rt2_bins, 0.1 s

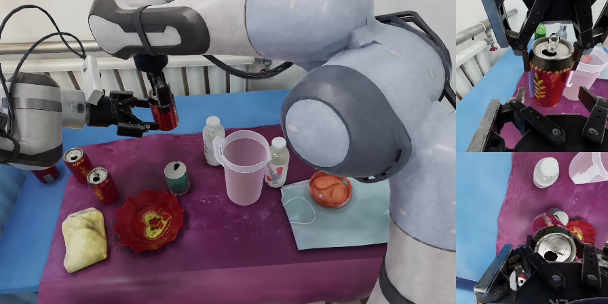R 547 103 289, 0 -1 -100, -94 -34 0, 67. L 536 126 255, 28 -86 -43, -95 -31 1, 88. Camera -70 -38 818, 64 -2 -77, -6 -100 -2

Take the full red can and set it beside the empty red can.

0 128 128 128 128 128 128 176 129 125 127 128 129 129 1
